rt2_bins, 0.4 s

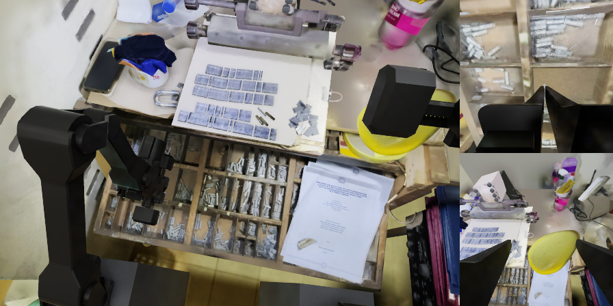R 283 -233 342, 80 -1 -60, -2 -100 -1, 86. L 267 199 -194, 13 0 -99, 99 -10 13, 0. Camera 60 -24 614, 40 5 -92, 12 -99 0

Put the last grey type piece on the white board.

0 128 128 128 128 128 128 0 127 128 136 128 128 128 255
